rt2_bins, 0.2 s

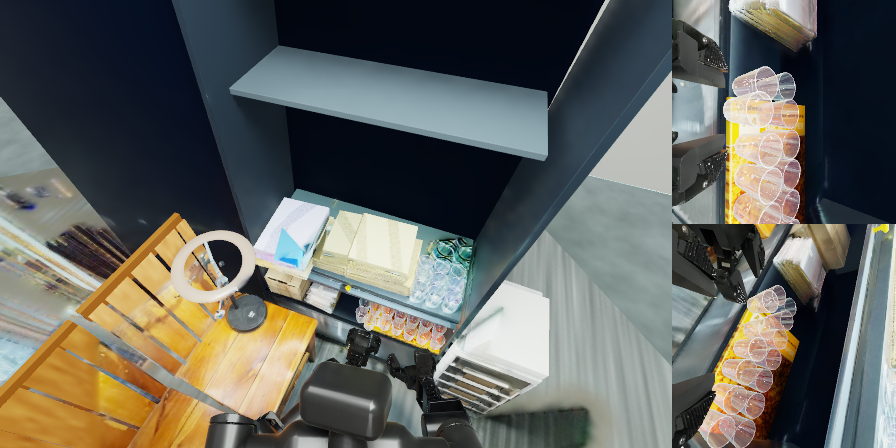R 371 -224 175, 80 13 -59, 17 -99 0, 82. L 471 -100 73, 79 -28 -55, -33 -94 0, 55. Camera -48 33 1397, 63 0 -78, 2 -100 2

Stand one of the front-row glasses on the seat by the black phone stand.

0 128 128 128 128 128 128 0 142 123 112 129 128 127 87
